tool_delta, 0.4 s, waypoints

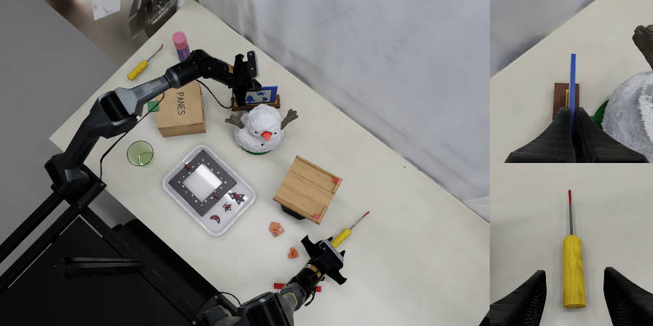R 268 1212 41, 61 59 53, 65 0 -76, 46. L 36 1126 518, 66 75 4, 6 1 -100, 4. Camera 1273, 0 97 24, 100 0 0

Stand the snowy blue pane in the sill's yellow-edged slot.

R479513474485474523494 L498500503500500500526
